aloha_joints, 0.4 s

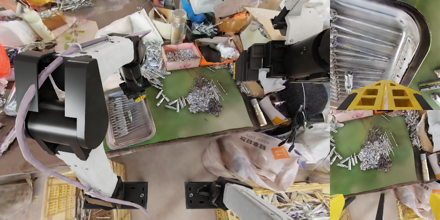R joints -14 76 97 -83 -5 -11, 271 -221 306, 48 -3 -88, -2 -100 2, 94. L joints -9 114 86 -67 0 -41, 351 115 55, -8 2 -100, 53 -84 -6, 0. Camera 56 7 550, 44 0 -90, 0 -100 0
[-0.157, 1.998, 1.508, -1.163, 0.001, -0.718, 0.00, -0.240, 1.326, 1.693, -1.450, -0.079, -0.192, 1.00]

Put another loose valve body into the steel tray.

[-0.261, 2.029, 1.624, -1.199, 0.015, -0.867, 0.26, -0.240, 1.326, 1.693, -1.450, -0.079, -0.192, 1.00]
